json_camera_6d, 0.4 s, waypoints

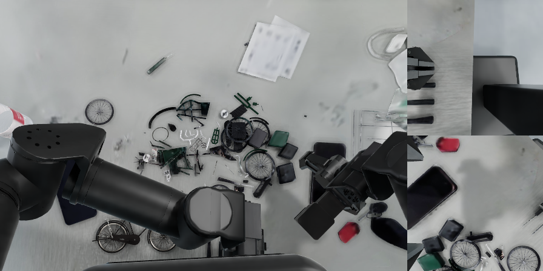R 251 104 770, -4 21 98, -69 -71 12, 106. L 87 259 801, 9 46 89, -100 1 10, 6. Camera 854, 4 -21 -98
{"right": {"position": [0.251, 0.104, 0.770], "rotation": [-0.718, 0.673, -0.175, -0.694, -0.709, 0.124], "gripper": 0.106}, "left": {"position": [0.087, 0.259, 0.801], "rotation": [-0.037, 0.890, -0.455, -0.995, 0.008, 0.095], "gripper": 0.006}}

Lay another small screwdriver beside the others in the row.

{"right": {"position": [0.251, 0.104, 0.770], "rotation": [-0.719, 0.672, -0.176, -0.694, -0.709, 0.124], "gripper": 0.106}, "left": {"position": [0.087, 0.257, 0.802], "rotation": [-0.035, 0.892, -0.451, -0.996, 0.007, 0.090], "gripper": 0.021}}
